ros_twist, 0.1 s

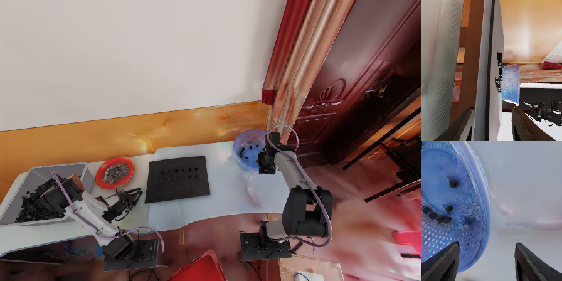R 311 -327 202, 28 -3 -96, -95 10 -28, 47. L 268 317 75, 72 -69 -12, 6 -10 99, 31. Camera -91 -40 944, 62 -4 -79, -6 -100 0

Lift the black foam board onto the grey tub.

right_twist: {linear: {x: 0.000, y: 0.000, z: 0.000}, angular: {x: 0.00, y: 0.00, z: 0.00}}
right_gripper: {position: 0.050}
left_twist: {linear: {x: 0.002, y: -0.033, z: -0.003}, angular: {x: -0.06, y: 0.04, z: -0.11}}
left_gripper: {position: 0.032}
